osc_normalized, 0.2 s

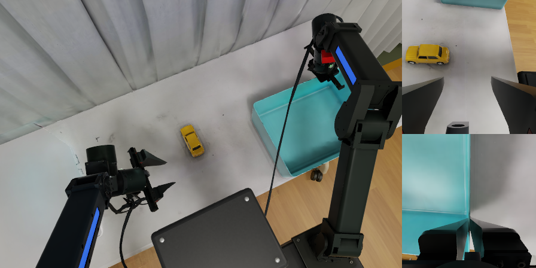R 427 -523 88, -9 -33 -94, 99 0 -10, 3. L 325 42 146, -5 -74 -67, -99 -2 10, 59. Camera 186 7 844, 28 -12 -95, -40 -92 0

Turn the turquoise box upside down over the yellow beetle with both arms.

[0.002, 0.006, 0.006, 0.000, 0.000, 0.000, 1.00, 0.000, 0.000, 0.000, 0.000, 0.000, 0.000, -0.43]
